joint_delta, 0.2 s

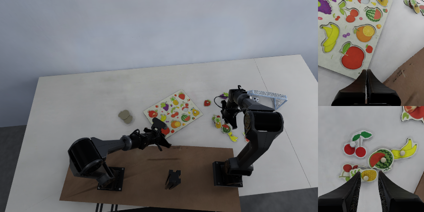R joints -7 102 -53 -5 48 77, 266 -334 68, -6 -9 -99, -99 -15 7, 26. L joints -48 89 -31 -25 1 7, 191 15 57, 32 -48 -82, -63 -75 18, 0. Camera -98 40 976, 46 -1 -89, -3 -100 -1

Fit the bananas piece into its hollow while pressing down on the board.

R468461557483483613501 L439490523113389876500
